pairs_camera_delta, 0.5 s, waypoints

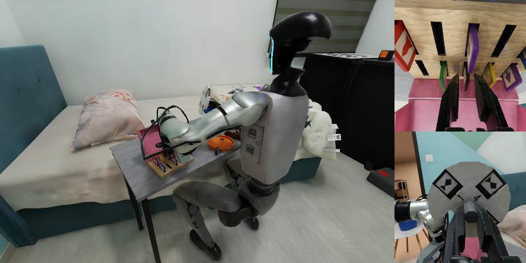R 50 -119 694, -85 -42 -31, -16 -35 92, 15. L -125 97 724, -23 69 69, -74 34 -59, 20. Camera 563, 0 -87 -49

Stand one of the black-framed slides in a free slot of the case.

R: rotation rx=+0.0 ry=+0.0 rz=+0.0 grip=-15 | L: position x=+2 y=-24 z=-11 rotation rx=+0.0 ry=+0.1 rz=-0.1 grip=-1
